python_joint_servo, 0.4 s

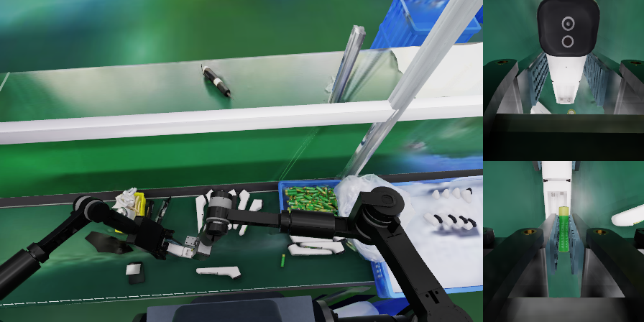R joints -12 102 -68 77 72 7, 292 124 60, 8 27 -96, 96 -29 0, 8. L joints 19 23 -104 73 -67 76, 308 206 24, -14 -46 -88, 96 -28 -1, 34. Camera 38 -20 1194, 46 -3 -89, -7 -100 -1
right.servo_j([-0.206, 1.781, -1.179, 1.337, 1.257, 0.121])
right.gripper.move(0.008)
left.servo_j([0.325, 0.410, -1.812, 1.276, -1.161, 1.333])
left.gripper.move(0.034)

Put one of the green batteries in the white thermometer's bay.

right.servo_j([-0.226, 1.797, -1.153, 1.323, 1.247, 0.106])
right.gripper.move(0.000)
left.gripper.move(0.023)
